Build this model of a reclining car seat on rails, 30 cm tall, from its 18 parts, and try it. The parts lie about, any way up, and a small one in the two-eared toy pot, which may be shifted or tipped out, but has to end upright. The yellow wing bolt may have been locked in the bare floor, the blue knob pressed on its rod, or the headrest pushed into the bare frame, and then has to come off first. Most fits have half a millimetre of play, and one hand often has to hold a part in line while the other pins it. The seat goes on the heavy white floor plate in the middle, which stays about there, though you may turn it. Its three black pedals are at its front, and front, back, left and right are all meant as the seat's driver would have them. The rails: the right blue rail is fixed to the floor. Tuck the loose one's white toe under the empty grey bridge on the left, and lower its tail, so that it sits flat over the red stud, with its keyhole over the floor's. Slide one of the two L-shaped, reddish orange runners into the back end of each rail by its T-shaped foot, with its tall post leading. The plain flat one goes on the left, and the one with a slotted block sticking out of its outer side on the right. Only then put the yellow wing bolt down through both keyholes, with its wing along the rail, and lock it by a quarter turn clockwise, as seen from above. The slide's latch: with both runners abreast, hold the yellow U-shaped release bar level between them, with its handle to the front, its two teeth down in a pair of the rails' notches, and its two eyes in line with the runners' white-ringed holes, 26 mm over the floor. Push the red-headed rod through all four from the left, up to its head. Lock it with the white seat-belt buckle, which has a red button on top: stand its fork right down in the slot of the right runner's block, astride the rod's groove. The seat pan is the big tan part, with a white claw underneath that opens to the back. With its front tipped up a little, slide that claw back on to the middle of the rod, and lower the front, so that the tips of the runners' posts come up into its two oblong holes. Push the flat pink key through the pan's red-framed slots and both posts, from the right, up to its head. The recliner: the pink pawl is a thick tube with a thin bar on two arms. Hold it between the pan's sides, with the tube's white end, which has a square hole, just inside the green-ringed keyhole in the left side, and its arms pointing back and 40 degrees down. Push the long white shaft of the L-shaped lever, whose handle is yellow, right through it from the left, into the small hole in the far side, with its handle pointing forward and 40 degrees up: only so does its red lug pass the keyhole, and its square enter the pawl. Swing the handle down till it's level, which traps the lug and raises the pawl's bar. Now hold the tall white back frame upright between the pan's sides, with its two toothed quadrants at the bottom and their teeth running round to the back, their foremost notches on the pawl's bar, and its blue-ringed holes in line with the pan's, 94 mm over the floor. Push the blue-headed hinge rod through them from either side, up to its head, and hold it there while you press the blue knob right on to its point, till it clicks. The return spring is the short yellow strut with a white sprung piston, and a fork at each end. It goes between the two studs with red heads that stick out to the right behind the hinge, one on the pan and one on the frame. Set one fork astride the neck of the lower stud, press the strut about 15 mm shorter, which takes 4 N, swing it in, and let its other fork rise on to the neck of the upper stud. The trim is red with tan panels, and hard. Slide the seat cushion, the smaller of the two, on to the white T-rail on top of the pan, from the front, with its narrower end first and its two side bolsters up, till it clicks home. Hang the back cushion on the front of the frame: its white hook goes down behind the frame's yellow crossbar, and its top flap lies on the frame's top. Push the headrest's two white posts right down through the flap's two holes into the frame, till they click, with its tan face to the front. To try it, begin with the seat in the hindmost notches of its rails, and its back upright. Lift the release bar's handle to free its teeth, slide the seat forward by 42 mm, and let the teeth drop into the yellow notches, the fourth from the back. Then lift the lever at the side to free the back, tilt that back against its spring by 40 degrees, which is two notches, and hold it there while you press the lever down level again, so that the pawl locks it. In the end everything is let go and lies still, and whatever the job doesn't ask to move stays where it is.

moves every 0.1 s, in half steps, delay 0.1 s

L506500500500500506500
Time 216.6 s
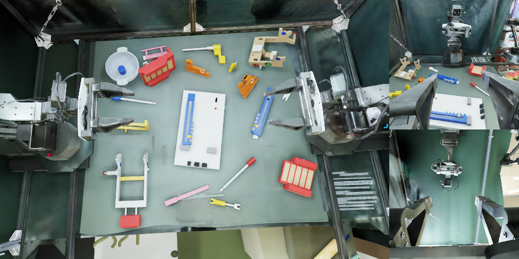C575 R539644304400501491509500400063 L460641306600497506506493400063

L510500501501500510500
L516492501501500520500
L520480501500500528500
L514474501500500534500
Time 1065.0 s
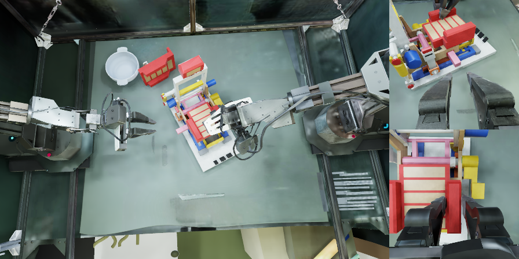C575 R515690317483594530588501547020 L466684305590544504506499400020

R499506520 L509486509
R501506520 L510486507
R501504520 L509486509
R501504520 L509486509
R501506520 L510486507
R501508520 L510486507
R499506520 L509486509
R501506520 L510486507
R501506520 L512484507
R499506518 L512484507
R499506520 L509486509
R499506520 L509486509
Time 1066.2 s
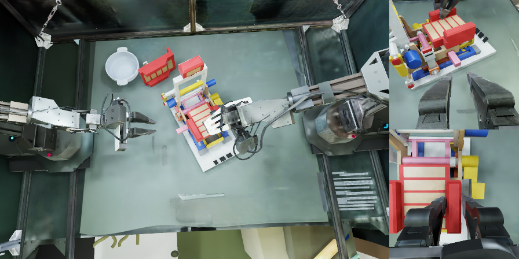C575 R515690317483594530588501547020 L466684305590544505506498400020

R499506518 L512484507
R499506520 L509486509
R501506520 L512484507
R501504520 L509486509
R501504520 L510486507
R501504520 L511484509
R499506518 L511484509
R499506520 L510486507
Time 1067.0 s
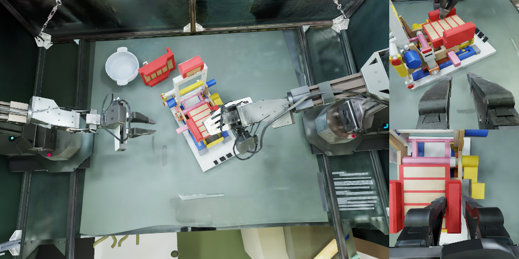C575 R515690317483594530588501547020 L466684305590544504505499400020

R499504520 L510486507
R499504520 L509486509
R497502520 L509486509
R497500520502504496490 L511484509
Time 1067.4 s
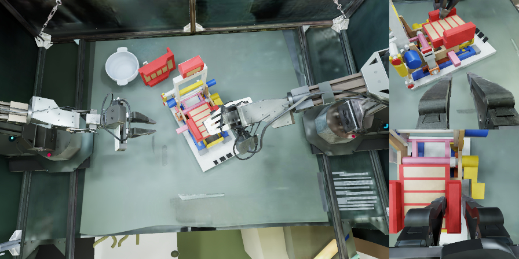C575 R515690317483594530588501547020 L466684305590544504506499400020

R497500520 L510486507
R497500520 L510486507
R495498522 L511484509
R495500524 L510486507
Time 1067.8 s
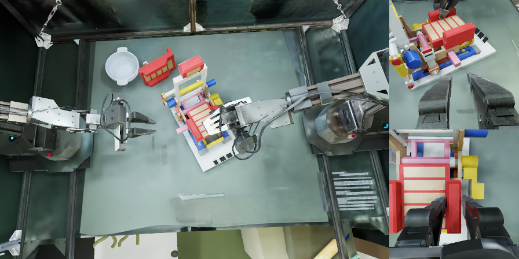C575 R514690318484594531589500546020 L466684305590544504506499400020

R495500524 L510486507
R497500524 L510486507
R495500524 L511484509
R495500524 L512484507
R495500524 L510486507
R497500524 L510486507
R497500524 L512484507
R495498524 L510486507
R497500524 L512484507
R495498524 L511484509
R495498524 L509484509
R495500524 L510486507
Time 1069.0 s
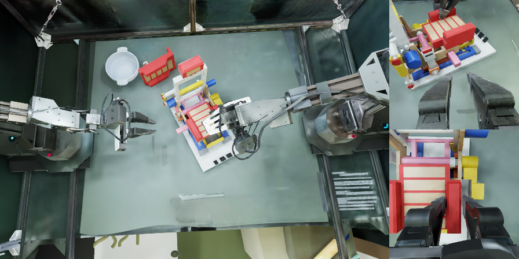C575 R514690318484594531588500547020 L466684305590544504506499400020

R495500524 L511484509
R495498524 L509484509
R497500524 L510486507
R495500524 L510486507
R495500524 L511484509
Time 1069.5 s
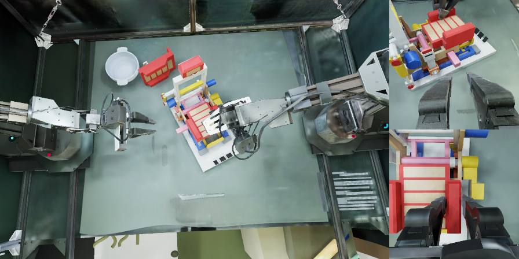C575 R514690318484594531588500547020 L466684305590544504506499400020

R497498524 L512484507
R497498524 L509486509
R497498524 L510484507
R497500522 L510486507
R497500518 L509486509
R499500516 L509486509
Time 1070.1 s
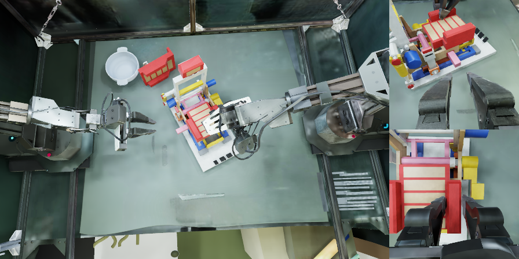C575 R514690318484594531588499547020 L466684305590544504506498400020

R501500512 L510486507
R503500510504504500490 L510486507
R504502506 L510486507
R506502504 L509486509
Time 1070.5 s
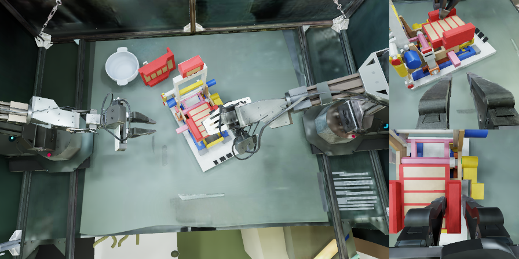C575 R514690318484593532589500546020 L466684305590544505506498400020

R506502500 L509486509
R506502498 L510486507
R506502498 L509486509
R506500496502502500490 L510486507
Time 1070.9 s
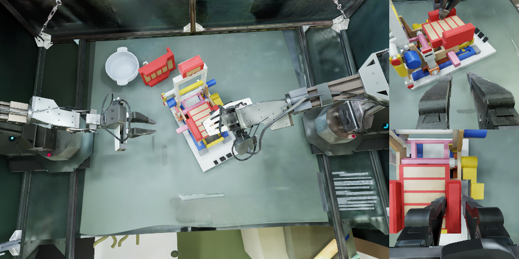C575 R515690318484593533589500545020 L466684305590544504506499400020

R506502496 L509484509
R506500498 L510486507
R506502498 L509486509
R506502498 L510484507
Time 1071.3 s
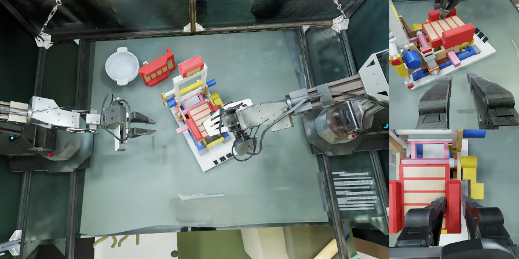C575 R515690318484593534590500545020 L466684305590544504506499400020

R506502498 L509484509
R506502498 L510486507
R506502498 L509486509
R506502498 L510486507
R504502498 L509486509
R504502498 L510486507
R506500498 L509486509
R506502498 L510486507
R506502498 L509486509
R506502498 L510486507
R506502498 L509486509
R504502498 L509486509
R504500500 L509486509
R504502502 L510486507
R504500504 L510486507
R502500506 L510488507
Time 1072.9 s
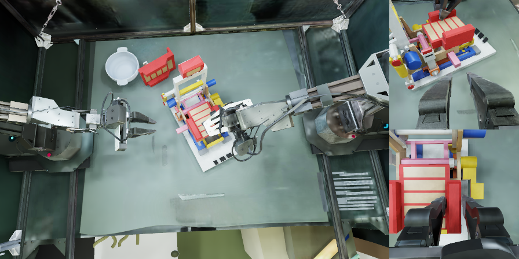C575 R515690318484593534590500545020 L466684305590543505506498400020

R500498508 L508488506
R501500512 L508490506
R499500514 L508490504
R497500518 L508490506
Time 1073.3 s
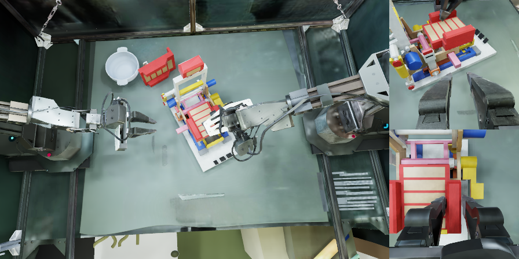C575 R515690318484593534589499545020 L466684305590543505506499400020

R497498520 L508490504
R495498522 L508490504
R493498524 L508492504
R495496524 L508490506
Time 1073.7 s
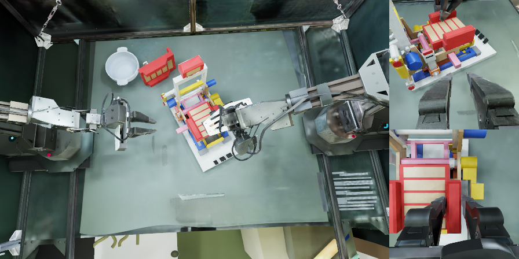C575 R515690318484593533589499545020 L466684305590543505506499400020

R492496526 L508490504
R492496526 L506492504
R495498524 L508492504
R492496526 L506492506
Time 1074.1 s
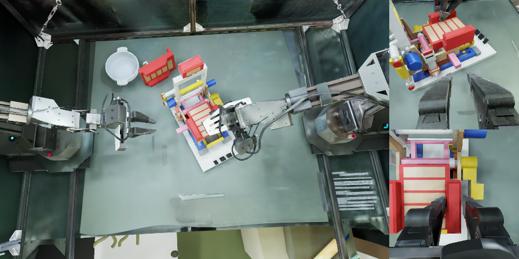C575 R514690318484593532589499546020 L466684305590543505506499400020

R494496526 L508492504
R494496526 L508492504
R492496526 L508492506
R492496526 L506490504
R494498526 L506490504
R494498526 L508490504
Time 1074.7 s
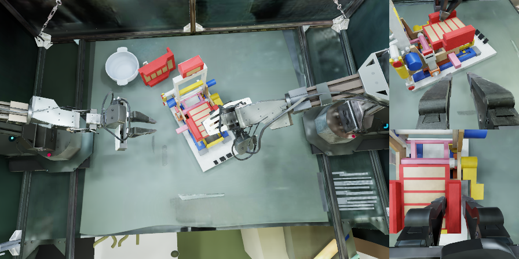C575 R514690318484593532589499546020 L466684305590543505506499400020

R494496526 L508492504
R494496526 L508490504
R494496526 L508490504
R494496526 L508490504
R494496526 L508490504
R494496526 L508490506
R495496524 L508490504
R495496524 L504494504
R499498520 L504494504
R501498520 L504494504
R501498518 L504496504
R503498516 L504494502
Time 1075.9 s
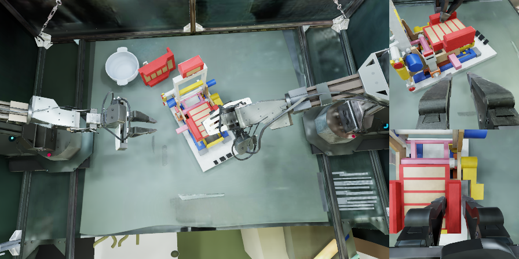C575 R514690318484593532589499546020 L467683305590543505506499400020

R503498518 L504494502
R503498520 L504494502
R503496518 L504496502
R505498520 L504494502
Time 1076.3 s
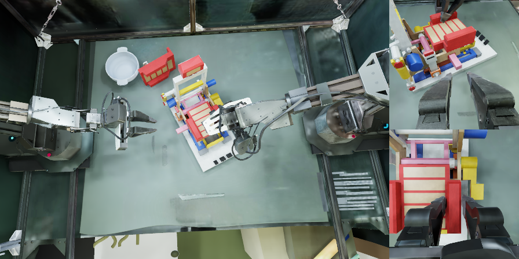C575 R514690318484593533589499546020 L467683305590543505507498400020

R505498520 L504494502
R505496518 L504494502
R507498518 L504494502
R507496518 L504494502
R505496518 L504494502
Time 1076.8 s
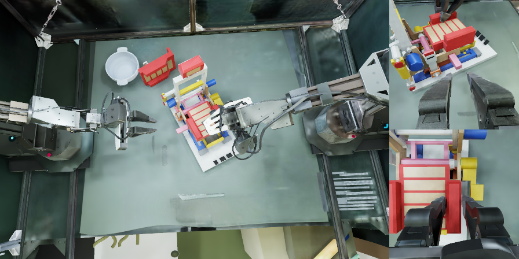C575 R515690318484593533589499546020 L467683305590543505507498400020

R507498518 L504494502
R505498516 L504494502
R505498516 L504494502
R505498516 L504496502
R505496516 L504496502
R505498516 L504496502
R505496516 L502496502
R507498516 L502496502
R505496516
R505496516 L502496502
R505496516 L502496502
R505498516 L502496502
R505496516 L502496502
R505496516
R507498516
R505496516
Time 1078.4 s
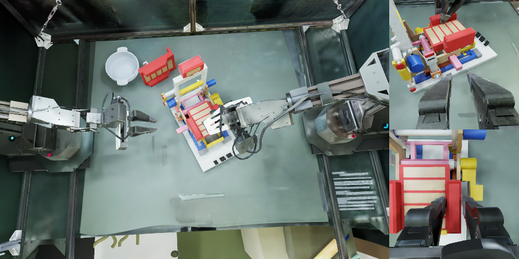C575 R515690319484593533589499546020 L467683305591542505506499400020

R507498516
R505498516
R505496518
R503498518
R501496520
R499498520
R499498524500506500490
R497498524
R494498526
R492496528
R492496530
R490498531
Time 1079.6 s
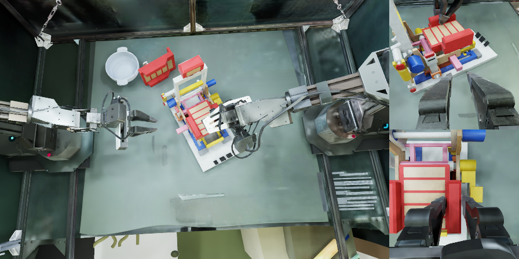C575 R514690320484593533589500545020 L467683305591542505506499400020

R492498530
R492496530
R492496528
R494496526
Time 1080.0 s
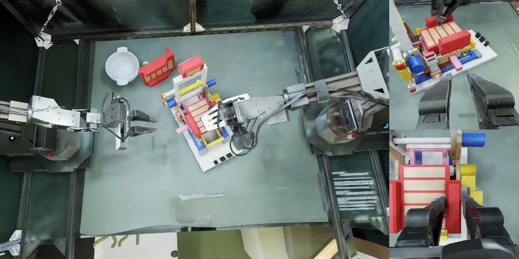C575 R513690321484593533589499545020 L467683306591542505507499400020

R495496522
R495496522
R497496520
R495496518
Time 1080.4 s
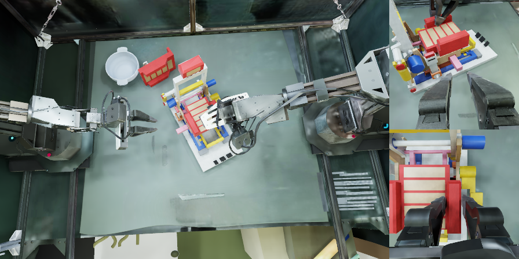C575 R513690322484593533589499545020 L467683306591542505507499400020

R497496518
R497496518
R497496518
R497496518
R497496518
R497496518
R497496518
R497496518
R497496518
R497496518
R497496518
R497496520
R495496522
R494496526
R492496528
R492496528
R490494527
R490496525
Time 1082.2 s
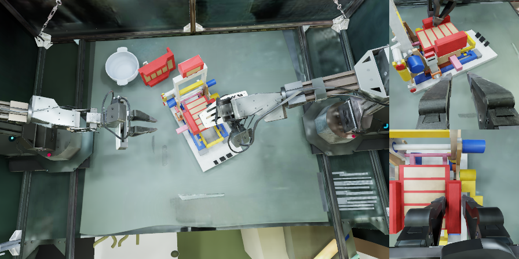C575 R512690324484593533589499545020 L467683306591542505507499400020

R490494525
R490494525
R492496526
R493496524
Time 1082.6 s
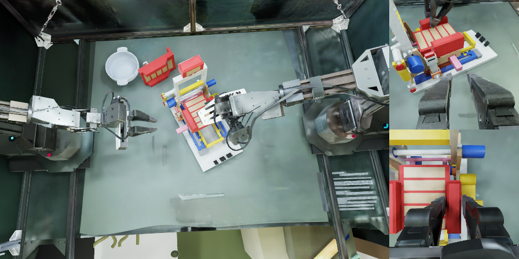C575 R511690325484593533590499544020 L467683306591542505507499400020

R492494526
R492496526
R490496525
R492494528
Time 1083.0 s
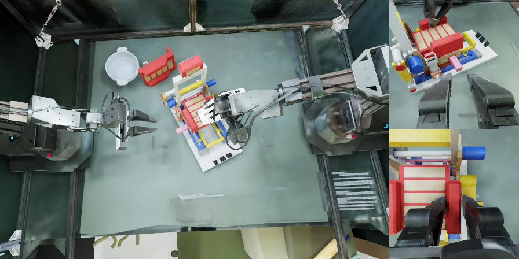C575 R511690325485593533589499545020 L467683306591542505507499400020

R492494526
R494494526
R492494526
R492496526
R492496526
R492492526
R492494526
R492494526
R494496526
R494494526
R492494526
R492496526
R494496526
R494494526
R494496526
R492496526
R492496528504504502490
R494494530504504502490
R492492530506504502490
R492492534506504502490
R492492534506506502490
R490490535506506504490
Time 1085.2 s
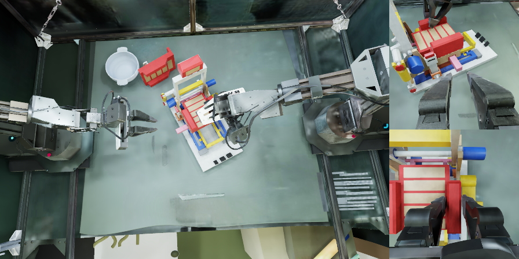C575 R511690326485593533589498545020 L467683306591542505507499400020

R492492534506506504490
R492492534506504502490
R492492532504504502490
R492492532504504502490
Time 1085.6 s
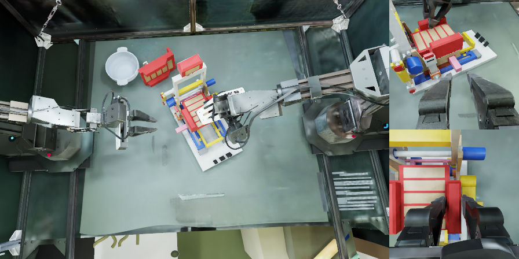C575 R510690326485593534589498545020 L467683306591542505507499400020

R494492532504504502490
R494492532504504502490
R494492532504506502490
R494492532504504502490
R494492532504504502490
R494492532504504502490
R494492532504504502490
R494492532504504502490
R492492530504504502490
R494492532504504502490
R492492530504504504490
R494492530504504502490
R494492532504506502490
R494492530504504502490
R494492530504504502490
R494494532504504502490
R494492532504504502490
R494492530504504502490
R492492532504504504490
R494492530504504502490
R494492532504506502490
R494494530504504502490
R494492532504504502490
R494494530504504502490
R494492530504504502490
R494492528504506502490
R496494526504504502490
R499496520
R499496514
R501498510
R504500506502502502490
R504500500
R506502496
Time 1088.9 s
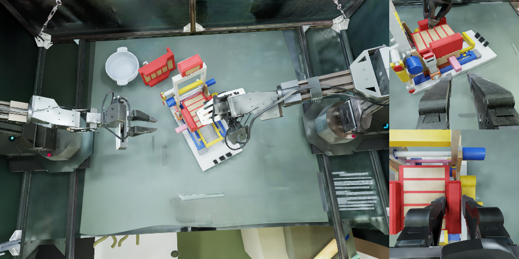C575 R510690326484592535589498545020 L467683306591542505507499400020

R506502492498502500490
R507502486
R507504486
R509504485
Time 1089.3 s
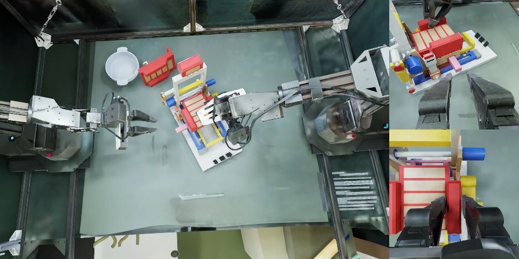C575 R510690326484592536590499544019 L467683306591542505507499400020

R509506485
R507504482
R507504486
R507504486
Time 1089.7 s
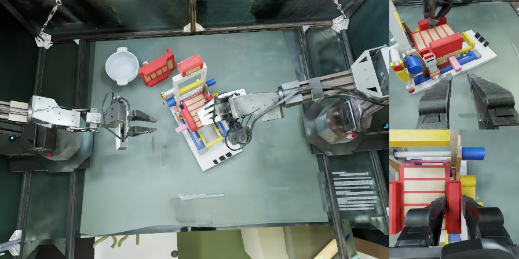C575 R511690326484592536590499543019 L467683306591542505507499400020

R507504484
R507504484
R507504486
R507504486
R507504486
R507504486
R507506486
R507504486
R507504484
R507504486
R507504484
R507504486
R507504486
R507504484
R509506483
R509506479
R509506477496496498490
R512508475496496496490
R512506475496496496490
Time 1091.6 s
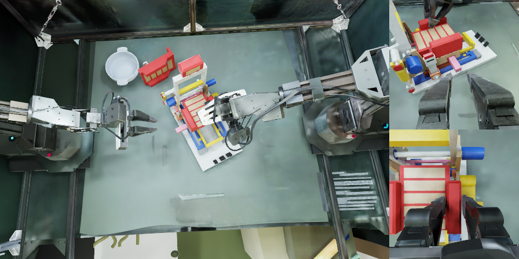C575 R511690326483592536590500543019 L467683306591542505507499400020

R512508475
R512508475
R512508475498496496490
R512508475498496496490
R511508477496496496490
R509506477496496496490
R509506477
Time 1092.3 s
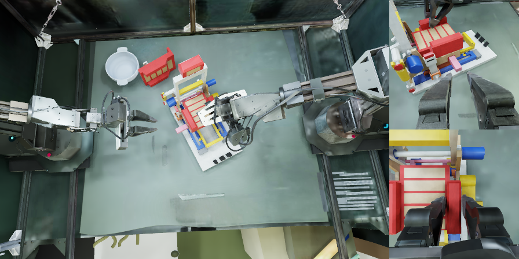C575 R511690325483592536590499544020 L467683306591542505507499400020

R512508475496496496490
R510508475496496496490
R511508477496498496490
R509508477
R509508477496496496490
R509508477496496496490
R509506477496496496490
R509506477
R509506477
R509508477
R510508475496498496490
R510508475496496498490
R510508475496496496490
R512508473496496496490
R512508471496496496490
R512510469496496496490
R512510469494496496490
R512510469494496496490
R512510469494496496490
R512510471496496496490
R510508471496496496490
R510508471496496496490
R510508471496496496490
R510508471496496496490
R510508471496496496490
R510508471496496496490
R510510471494496496490
R510508473496496496490
R510508473496496496490
R510510473496496496490
R510508473496496496490
R510508473496496496490
R509508477496496496490
R507508480496496496490
R507506486
R505504490
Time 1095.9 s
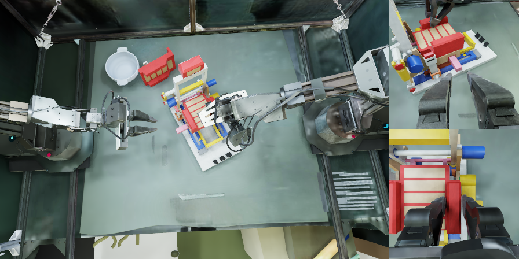C575 R511690325483592536590499544020 L467683306591542505507499400020

R502504494498498496490
R502502494
R502502500
hold
hold
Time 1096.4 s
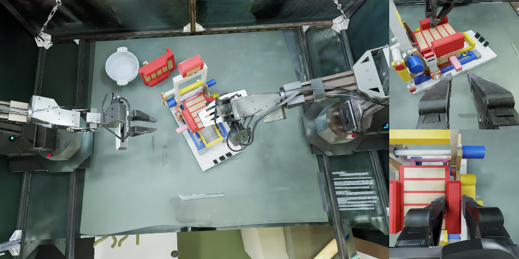C575 R511690325483592536589499545020 L467683306591542505507499400020

hold
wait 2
R502500498498500498515
R502500498498500498515
R502500498498500498512
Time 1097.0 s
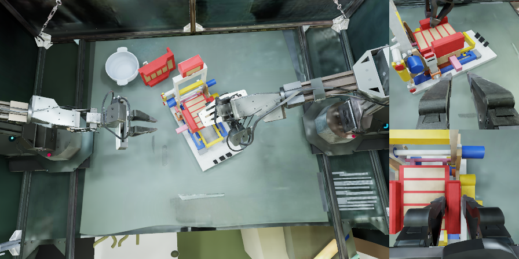C575 R512690325484592536590498544031 L467683306591542505507499400020

R498502494
R496502494
R496502494
R496502494
R496502494
R496502494
R496502494
R496502494
R496502494
R496502494
R496502494
R496502494
R496502494
R496502494
R496502494
R496502494
R496502494
R496502494
R497496492
R499490490
R501480486
R501468482
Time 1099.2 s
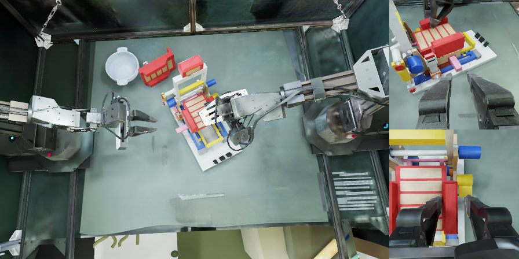C575 R513690325485592536590497543033 L467683306591542505507499400020

R500464472504498504500
R496462464509498509500
R491466451521496517473
R487474445529496522473
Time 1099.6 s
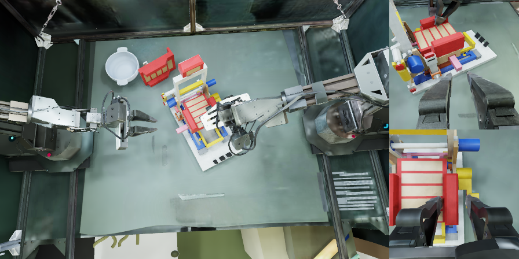C575 R513688321485590541591496542021 L467683306591542505507499400020

R488480441533496522486
R486486433535492520488
R482496429531490518487
R480504429527486516488
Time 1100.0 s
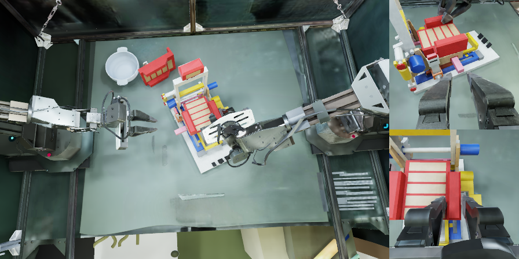C575 R513688316478577560593498537020 L467683306591542505507499400020

R484502441515484509490
R483512445510484507490
R486520443506486504490
R486526443506486504490
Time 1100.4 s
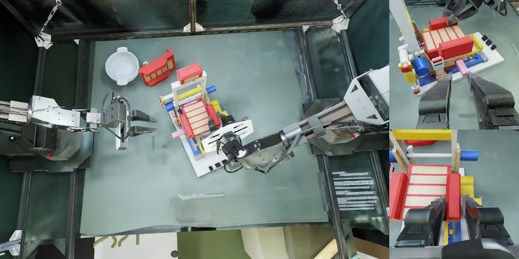C575 R511688314474569568593499537020 L467683306591542505507499400020

R488526443502486502490
R487532445500486500490
R487536445498486498490
R485540445498486498490
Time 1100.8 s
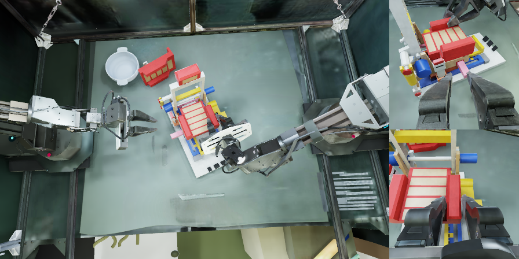C575 R510688314472565571593500537020 L467683306591542505507499400020

R485542445496486498490
R489544449496486496490
R489548453492486496490
R491546453492486496490
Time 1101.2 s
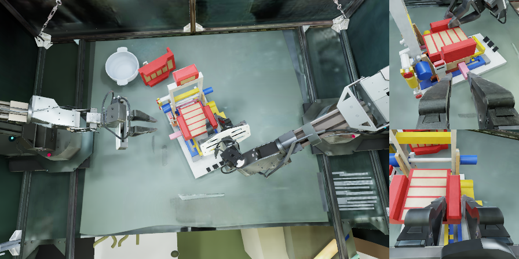C575 R509688314470563572593500538020 L467683306591542505507499400020

R493546453492488496490
R500500500500500500490
hold
R498506496
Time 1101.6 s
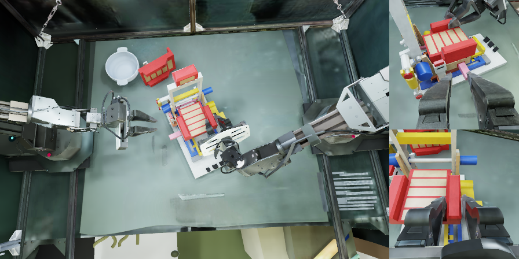C575 R509688314470562573593500538020 L467683306591542505507499400020

R498504496
R500506494
R498506494
R498506494
R498506496500498500517
R500506496498498498517
R498500496498498500512
R498498494
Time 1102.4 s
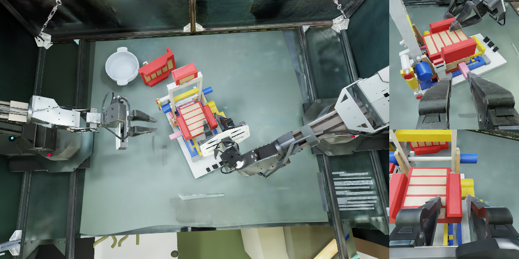C575 R509689314470562573593500538034 L467683306591542505507499400020

R498496496
R498498494
R498498496
R498498496
R498498494
R498498494
R498498496
R498498496
R498498494
R498498496
R498498496
R498498496
R498498496
R498498496
R498498496
R498498496
R500494492
R500490492
R503482486
R505474482
R503468476
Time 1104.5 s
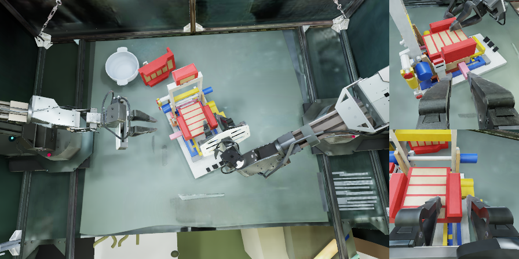C575 R509689313471563573593499538035 L467682306591542505507499400020

R504464474
R500462466
R499462460496498504500
R497464452494496504500
